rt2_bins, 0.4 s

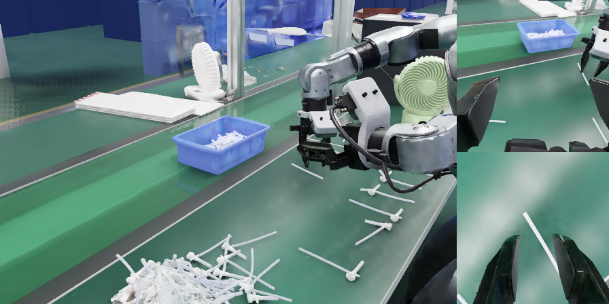R 267 90 31, -16 15 -98, 72 69 -1, 29. L 157 285 163, 90 -35 -26, -35 -94 4, 82. Camera -124 890 420, 56 -73 -39, -79 -61 0

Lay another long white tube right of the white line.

0 127 128 118 128 128 129 172 128 128 128 128 128 128 0
